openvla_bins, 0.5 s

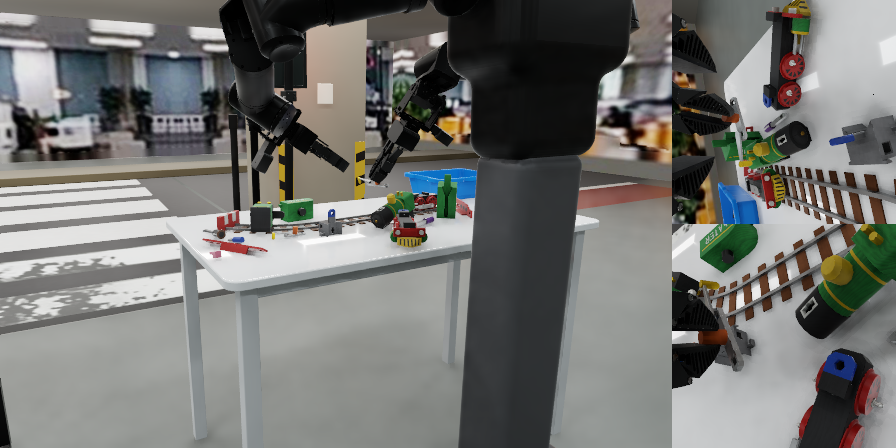R 110 -126 1337, -50 79 35, 19 49 -85, 13. L 7 -150 1277, 73 46 52, -38 -35 85, 67. Camera 344, 0 -97 -23

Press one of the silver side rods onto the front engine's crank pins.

213 108 149 118 168 160 0 128 128 128 128 128 128 172
